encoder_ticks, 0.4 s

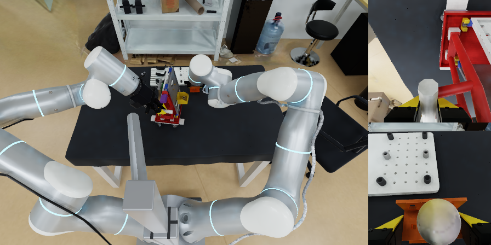R joints 32 -54 -31 105 -83 69 80, 747 -117 51, 49 1 -87, 5 -100 1, 60. L joints 40 -34 -52 123 43 42 -126, 447 46 200, -8 -64 -77, 99 -12 0, 16. Camera -115 -42 965, 55 -1 -84, 1 -100 2
2414,1428,1698,3245,1106,2830,2962,60,2507,1665,1460,3449,2540,2522,618,16

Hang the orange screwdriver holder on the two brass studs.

2439,1466,1728,3255,1161,2792,2912,18,2507,1665,1460,3449,2540,2522,618,0
